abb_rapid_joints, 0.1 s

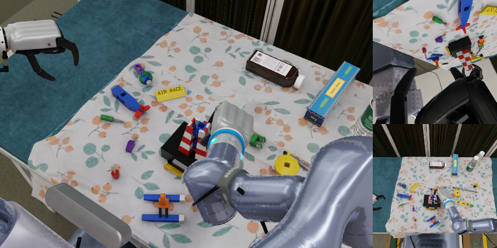R joints 71 -84 17 -107 -3 62 -37, 422 -26 120, -12 70 -70, 99 17 0, 37, tips -36 66 129, -37 124 136, -33 84 80, -50 84 71, -68 90 65. L joints -23 -56 -5 -79 111 65 -30, 363 327 165, -12 -73 -67, 89 -38 25, 53, tips 47 54 130, 50 126 138, 39 83 80, 54 84 68, 70 91 59. Camera 9 -247 822, 48 32 -82, 55 -83 0
T_ROB_R: MoveAbsJ [71.3,-83.9,17.1,-107.0,-3.2,62.2,-36.7], vmax, fine, tool0;
T_ROB_R: g_MoveTo 36.7;
T_ROB_R: Set_thumb [-36.1,66.2,129.2];
T_ROB_R: Set_index [-36.5,124.4,136.3];
T_ROB_R: Set_middle [-33.2,83.8,79.5];
T_ROB_R: Set_ring [-49.8,84.2,71.3];
T_ROB_R: Set_little [-67.7,89.7,64.5];
T_ROB_L: MoveAbsJ [-22.9,-56.5,-4.8,-78.7,111.3,64.9,-29.9], vmax, fine, tool0;
T_ROB_L: g_MoveTo 52.5;
T_ROB_L: Set_thumb [46.7,54.0,130.4];
T_ROB_L: Set_index [50.3,126.3,138.0];
T_ROB_L: Set_middle [39.2,83.1,79.6];
T_ROB_L: Set_ring [53.9,84.5,68.4];
T_ROB_L: Set_little [69.9,91.3,59.0];

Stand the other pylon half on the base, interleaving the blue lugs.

T_ROB_R: MoveAbsJ [71.5,-84.0,17.1,-107.5,-3.2,62.8,-36.9], vmax, fine, tool0;
T_ROB_R: g_MoveTo 0.0;
T_ROB_L: g_MoveTo 60.4;
T_ROB_L: Set_thumb [46.7,54.3,130.4];
T_ROB_L: Set_middle [39.3,83.1,79.6];
